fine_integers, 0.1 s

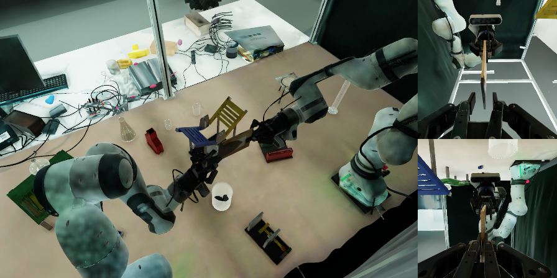R 272 -50 337, -2 100 0, -100 -2 0, 5. L 271 94 326, 4 -82 58, 100 3 -2, 36. Camera -189 381 1154, 52 -29 -80, -49 -87 0
27206,-5050,33725,-12233,12034,12261,544,27053,9445,32643,7177,7698,-14198,3612

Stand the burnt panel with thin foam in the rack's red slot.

27197,-5045,33711,-12221,12037,12265,28,27007,6999,34033,7564,7756,-14123,3583
